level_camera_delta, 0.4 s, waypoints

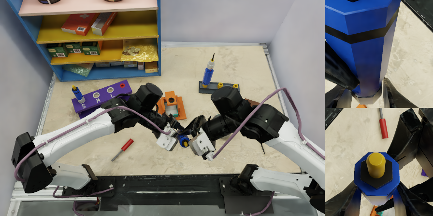R 69 668 263, -82 54 -20, -52 -54 66, 30. L 63 718 300, 83 48 -27, -51 49 -70, 28. Camera 949, 0 87 49, 100 0 0

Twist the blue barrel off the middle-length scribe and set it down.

R502498491496497500470 L498499491496504501472
